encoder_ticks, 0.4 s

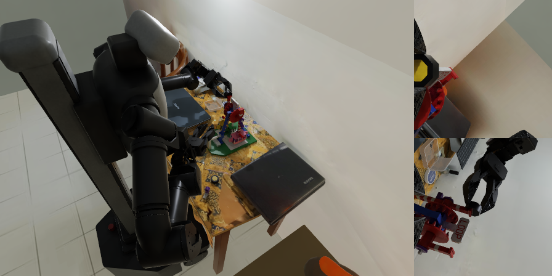R joints 44 -67 23 -146 -4 -8 -26, 271 -64 235, 78 62 -8, 62 -75 25, 24. L joints -21 25 -11 -74 19 -45 -80, 447 86 246, 6 -100 -1, -73 -3 -69, 37. Camera -62 -707 959, 30 60 -74, 89 -45 0
2544,1283,2312,386,1998,1952,1757,24,1814,2334,1923,1210,2260,1531,1136,37

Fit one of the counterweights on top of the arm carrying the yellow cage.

2544,1283,2312,386,1998,1952,1757,24,1817,2334,1923,1202,2257,1535,1141,0
